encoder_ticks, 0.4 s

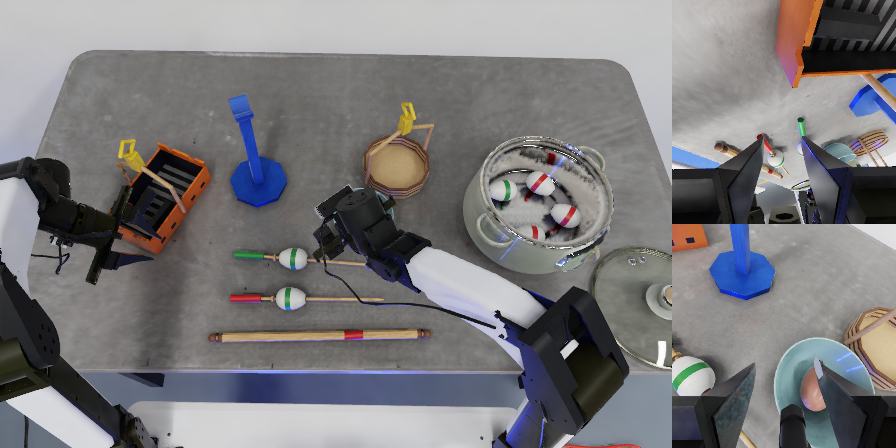R joints 40 102 65 -6 9 -4, 393 -19 89, 64 32 -70, 57 -81 15, 55. L joints 19 105 82 -74 35 -47, 324 309 102, 6 -57 -82, 93 -26 26, 36. Camera -6 -1 852, 45 -1 -89, 1 -100 2
2502,3209,2790,1978,2155,2005,55,2269,3243,2979,1206,2447,1511,36

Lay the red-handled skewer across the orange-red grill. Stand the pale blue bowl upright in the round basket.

2503,3207,2789,1985,2156,2003,56,2258,3215,2930,1228,2476,1720,35
